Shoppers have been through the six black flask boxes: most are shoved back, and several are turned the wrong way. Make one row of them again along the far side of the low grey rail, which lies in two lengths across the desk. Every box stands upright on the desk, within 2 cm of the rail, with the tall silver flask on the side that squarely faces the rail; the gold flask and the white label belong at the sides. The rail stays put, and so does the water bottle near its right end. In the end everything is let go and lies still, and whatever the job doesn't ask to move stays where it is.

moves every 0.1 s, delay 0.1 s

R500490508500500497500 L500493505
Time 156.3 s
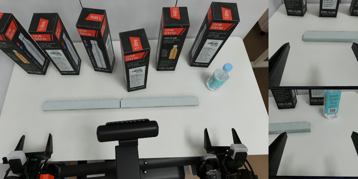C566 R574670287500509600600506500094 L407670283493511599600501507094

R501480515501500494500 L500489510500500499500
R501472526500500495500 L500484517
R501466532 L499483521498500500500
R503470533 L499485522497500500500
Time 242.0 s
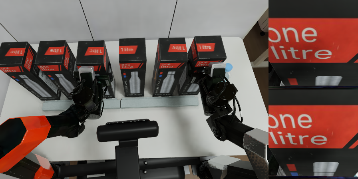C566 R558641343498505600600500502094 L462641341497505600600500503093

R500500488 L500499489
R500498488 L501498488
R500499489 L501496488
R500499488 L501495487
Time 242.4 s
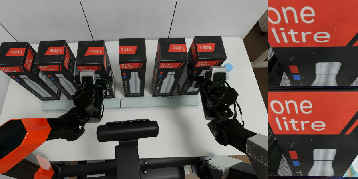C566 R558642339499505600600500501094 L463643338497506600600501503093

R500499488 L501495487
R500498488 L501495487
R500498488 L501496488
R500498488 L501496488
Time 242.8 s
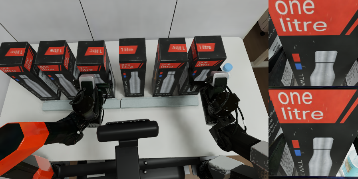C566 R558641335499505600600500501094 L463642333497506600600501503093

R499499488 L500496488
R499499488 L500496487
R500499487 L500496487
R500499486 L501496488
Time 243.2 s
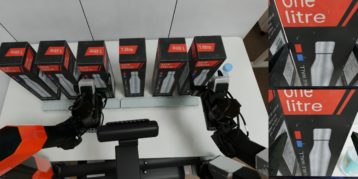C566 R559642330499505600600500501094 L463642329497506600600501503093

R499498485501499500500 L501496486
R497499484501498500500 L500497485
R498499480 L501497480
R499499479 L502496478
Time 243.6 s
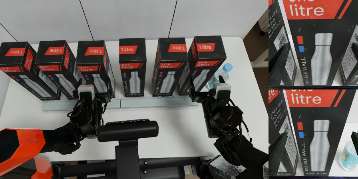C566 R558642324498505600600500502094 L463642324496506600600502504093

R499498483 L503496482501502498500
R499498489 L502496485501502498500
R500499493 L501497486
R500499494 L501497487
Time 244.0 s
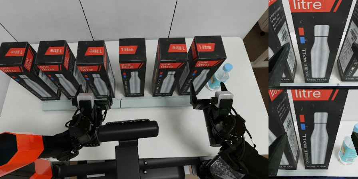C566 R558642319497505600600501503094 L463642319497506600600501503093

R501499495 L500497489
R500499495 L500497490
R501499496 L500497491
R500499496500500500500 L500497491
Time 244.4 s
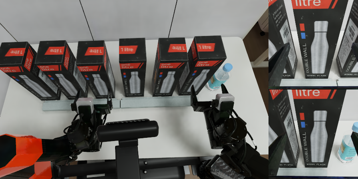C566 R559641317497505600600501503094 L463642315497505600600501503093

R501499497 L500498492
R500499498 L500498495
L500498498
L500498499
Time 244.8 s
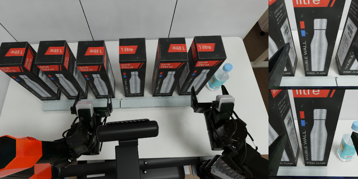C566 R559642317498505600600500502094 L463642314497505600600501503093

L500497499
L500498499
L500498499
hold
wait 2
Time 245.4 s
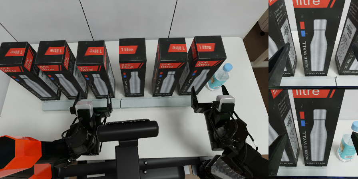C566 R559641317498505600600500502094 L463642313498505600600500502093

hold
hold
hold
hold
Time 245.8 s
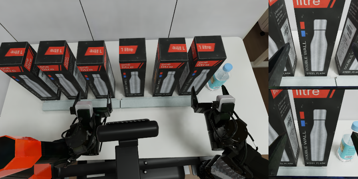C566 R559641317498505600600500502094 L463642313498505600600500502093

hold
hold
hold
hold
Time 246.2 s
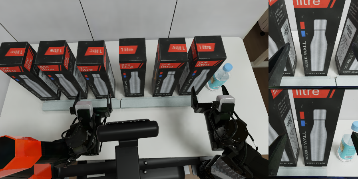C566 R559641317498505600600500502094 L463642313498505600600500502093

hold
hold
hold
hold
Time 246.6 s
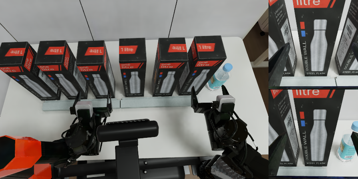C566 R559641317498505600600500502094 L463642313498505600600500502093

done
